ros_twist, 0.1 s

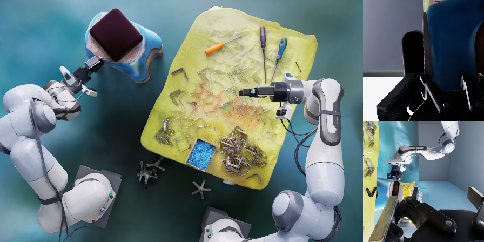R 581 -124 276, -34 94 0, 0 0 100, 88. L 573 467 -23, 87 -50 -2, -2 -1 -100, 46. Camera 410 51 1592, 0 0 -100, 33 -94 0

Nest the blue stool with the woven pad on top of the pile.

right_twist: {linear: {x: 0.000, y: 0.000, z: 0.000}, angular: {x: 0.00, y: 0.00, z: 0.00}}
right_gripper: {position: 0.088}
left_twist: {linear: {x: 0.003, y: 0.002, z: 0.002}, angular: {x: 0.00, y: 0.00, z: 0.00}}
left_gripper: {position: 0.006}
